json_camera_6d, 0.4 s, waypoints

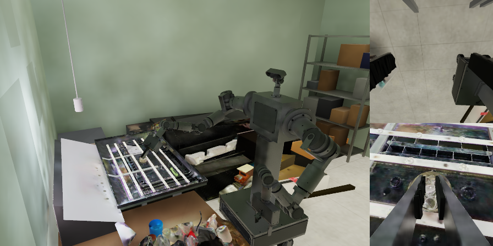R -315 253 1820, -58 80 -14, -58 -28 76, 13. L 419 559 1303, 3 94 34, -38 -30 87, 96. Base. Camera 899, 0 -94 -34
{"right": {"position": [-0.315, 0.253, 1.820], "rotation": [-0.574, -0.523, -0.630, -0.581, -0.282, 0.763], "gripper": 0.013}, "left": {"position": [0.419, 0.559, 1.303], "rotation": [-0.924, 0.152, -0.351, -0.381, -0.303, 0.873], "gripper": 0.096}, "base": [0.000, 0.000, 0.000]}

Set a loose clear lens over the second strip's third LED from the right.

{"right": {"position": [-0.315, 0.247, 1.819], "rotation": [-0.575, -0.522, -0.630, -0.581, -0.282, 0.764], "gripper": 0.008}, "left": {"position": [0.420, 0.559, 1.303], "rotation": [-0.924, 0.152, -0.351, -0.382, -0.303, 0.873], "gripper": 0.096}, "base": [0.000, 0.000, 0.000]}
